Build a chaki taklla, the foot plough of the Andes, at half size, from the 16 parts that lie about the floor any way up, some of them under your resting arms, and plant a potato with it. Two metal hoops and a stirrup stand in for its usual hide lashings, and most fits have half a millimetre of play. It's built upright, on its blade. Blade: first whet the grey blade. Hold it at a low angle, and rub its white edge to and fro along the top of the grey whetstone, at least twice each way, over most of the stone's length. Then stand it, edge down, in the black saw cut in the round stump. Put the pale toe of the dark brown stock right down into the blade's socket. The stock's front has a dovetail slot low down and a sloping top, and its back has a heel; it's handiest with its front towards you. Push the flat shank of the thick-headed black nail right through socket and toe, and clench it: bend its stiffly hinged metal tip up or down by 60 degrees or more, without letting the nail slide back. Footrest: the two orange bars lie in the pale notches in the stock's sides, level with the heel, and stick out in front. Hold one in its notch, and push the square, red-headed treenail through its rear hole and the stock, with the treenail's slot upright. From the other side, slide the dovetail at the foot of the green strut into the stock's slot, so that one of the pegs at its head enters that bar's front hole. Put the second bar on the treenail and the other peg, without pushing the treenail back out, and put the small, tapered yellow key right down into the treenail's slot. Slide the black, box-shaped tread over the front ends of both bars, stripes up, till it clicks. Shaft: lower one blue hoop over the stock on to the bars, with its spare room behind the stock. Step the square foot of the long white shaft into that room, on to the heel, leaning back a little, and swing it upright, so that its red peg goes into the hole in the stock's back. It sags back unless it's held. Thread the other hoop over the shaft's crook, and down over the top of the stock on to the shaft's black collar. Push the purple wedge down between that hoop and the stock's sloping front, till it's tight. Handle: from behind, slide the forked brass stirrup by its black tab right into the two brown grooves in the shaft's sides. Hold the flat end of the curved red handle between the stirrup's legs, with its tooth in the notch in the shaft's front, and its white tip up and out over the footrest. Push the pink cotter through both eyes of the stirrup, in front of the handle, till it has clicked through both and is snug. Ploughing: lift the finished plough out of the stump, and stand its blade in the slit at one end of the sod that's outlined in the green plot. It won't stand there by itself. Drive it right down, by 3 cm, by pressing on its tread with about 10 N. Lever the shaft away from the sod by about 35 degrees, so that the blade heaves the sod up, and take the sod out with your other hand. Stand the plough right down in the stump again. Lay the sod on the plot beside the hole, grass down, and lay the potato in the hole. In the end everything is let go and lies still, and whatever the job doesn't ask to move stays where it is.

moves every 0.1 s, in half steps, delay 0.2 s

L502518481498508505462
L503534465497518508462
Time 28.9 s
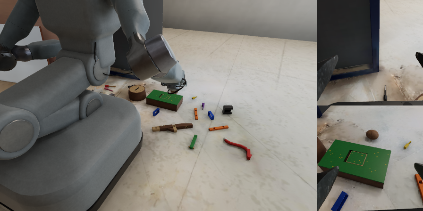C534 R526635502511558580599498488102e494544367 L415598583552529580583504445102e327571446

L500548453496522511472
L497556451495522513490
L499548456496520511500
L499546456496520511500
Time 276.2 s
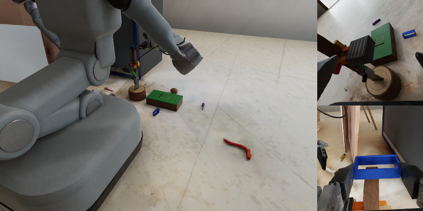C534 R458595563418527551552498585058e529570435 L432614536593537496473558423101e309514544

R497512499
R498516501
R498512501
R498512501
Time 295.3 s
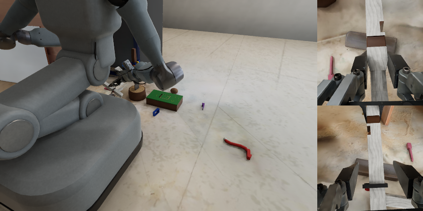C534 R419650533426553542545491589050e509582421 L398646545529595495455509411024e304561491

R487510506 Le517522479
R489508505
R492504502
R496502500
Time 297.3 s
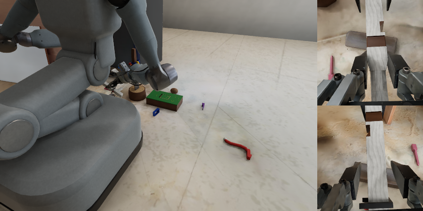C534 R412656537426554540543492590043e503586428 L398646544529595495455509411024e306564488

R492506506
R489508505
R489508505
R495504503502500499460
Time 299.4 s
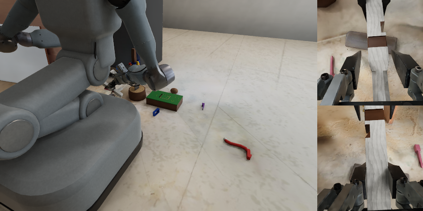C534 R409658538426554540543492590024e501588430 L398646545529596495454509411042e306564489

L492474502
L488462503
L486458502
L487462506
L491468504
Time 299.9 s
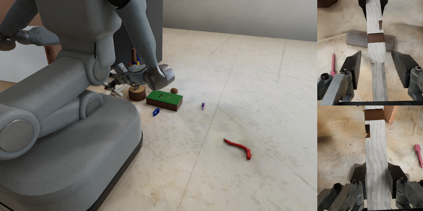C534 R409658538426554540543492590024e501588430 L396641545529596495454509412042e304562489

L495482503e484476512
L498494501e487480510
hold
hold
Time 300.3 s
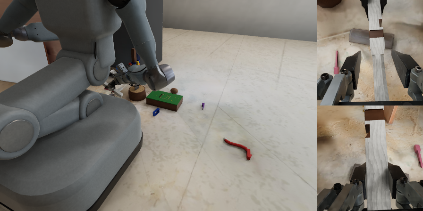C534 R409658538426554540543492590024e501588430 L395635546529596496454510412042e302558490

hold
hold
L523488507496496491540
L545474516492492484540
L554466530491492480540
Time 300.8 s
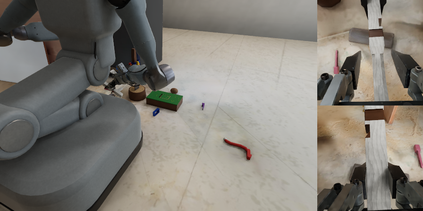C534 R409658538426554540543492590024e501588430 L397635545531595494455509411053e302558492

L557464533491492480530e515514533
L556466533493490481518e512508534
R507486492503500505490 L552468531493492481508
R514472482505502511490 L557468526491492480500
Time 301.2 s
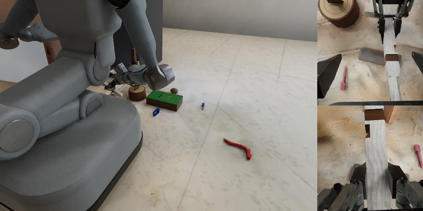C534 R409658538426554540543492590024e501588429 L407628549544589490461509408097e306563495

R522472476502502510490 L558468528491492480500
R523462469502502514490 L559466527491492480500e525522521
R526448466504502518490 L559466527491490480500e524520522
R530452460504502518490 L556466529492490479500
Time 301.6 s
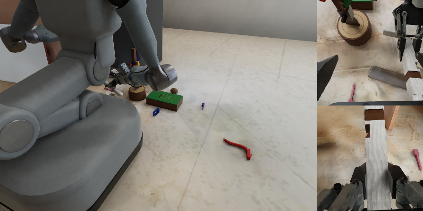C534 R411652534423547542545493589024e504585424 L419621554557581487468507406101e311568499

R529448462507502519490 L558466528491492480500
R530448461505502520490 L558466530491492480500
R531450463504502518490 L559466527491492480500
R534448469504504518490 L556468525491492480500
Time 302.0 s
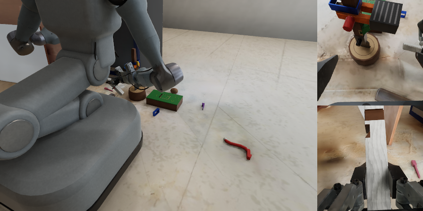C534 R416641527417533545547497588024e508580415 L431614559569571486475505403101e318573502

R536444472505504520490 L552470526491492482500
R536446474507502519490 L548472526492492484500
R541448483507502519490 L538478520494494487500
R545448492505502520490 L529482515495496489500
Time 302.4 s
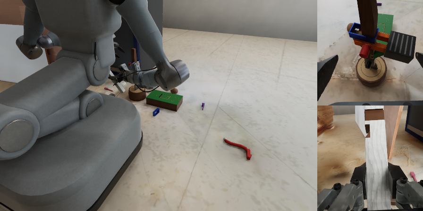C534 R423629521415519549550501587024e513574408 L442607563579560485480502402101e326579504

R545452497504502518490 L526484512496496491500
R546456505504502518490 L513492509497496495500
R548456513504502518490e502498499 L504498505
R551458518505504515490e498502501 L500500504
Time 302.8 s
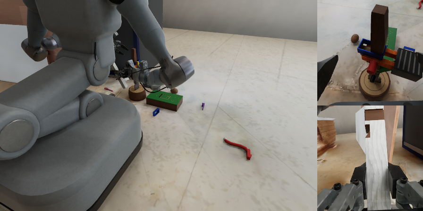C534 R431616520414503551551505586024e516571405 L448604565583553485483499401101e331581504

R551458529505504515490
R548464532504502514490
R549464539504502514490
R546466542504502514490
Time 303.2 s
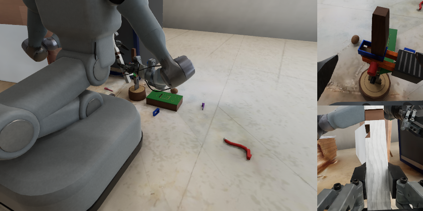C534 R440606524415490552551509585024e516571406 L449604566584553486484499401101e331582504

R546470547503502512490e487524528
R547472548502502510490e488524530
R548470550503504512490
R547470548503502512490
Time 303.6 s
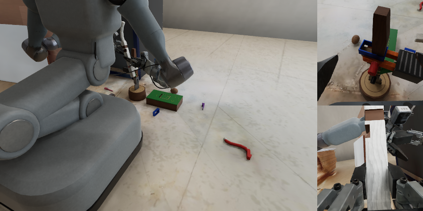C534 R449599532417480553551512585024e516574412 L449604566584553486484499401101e331582504

R545470548502502510490
R547470548502502510490
R547468548503502512490
R547470548503502512490
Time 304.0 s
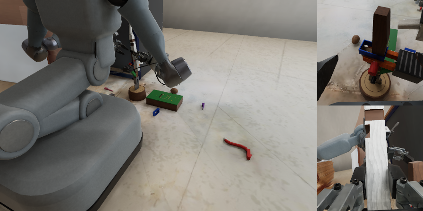C534 R458592542420472554552515584024e516577419 L449604566584553486484499401101e331582504

R547470548503502512490e513504547
R547470548503502512490e515500550
R542474547502500510490
R537472551503502512490
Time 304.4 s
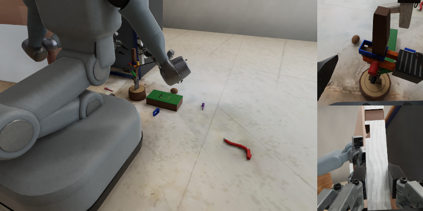C534 R469583553425462554552517584024e516579429 L449604566584553486484499401101e331582504

R533468555503502512490
R529468553503502512490
R496478548502502508490
R460490546e491506537
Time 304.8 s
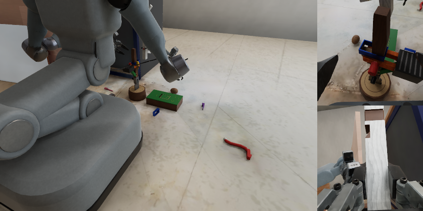C534 R475578562429455554551520584024e516581438 L449604566584553486484499401101e331582504

R444494540501498502490e490506536
R449504528
R460516519
R469524515
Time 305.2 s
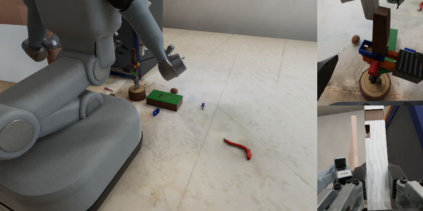C534 R468575570431452554551520584024e514582445 L449604566584553486484499401101e331582504

R477518513
R483512510
R491514504
R495516503e507496510
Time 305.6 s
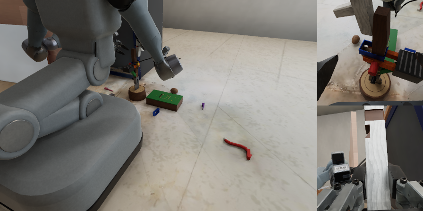C534 R462578573431452554551520584024e511584448 L449604566584553486484499401101e331582504

R496518502e510494511
R498518501
R500518500
R500516500
